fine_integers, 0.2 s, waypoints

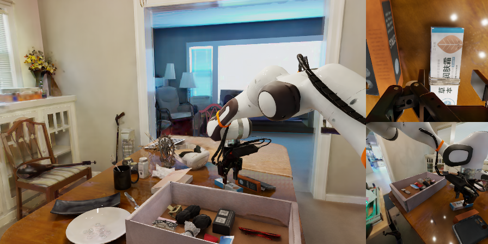R 520 -511 48, -4 1 -100, 44 90 -1, 65. Camera 197 548 539, 47 -86 -19, -88 -48 -1
51986,-51070,4835,-7087,-30187,-22,6461

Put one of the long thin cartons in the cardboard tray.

53257,-51962,3031,-7189,-30562,-40,6390
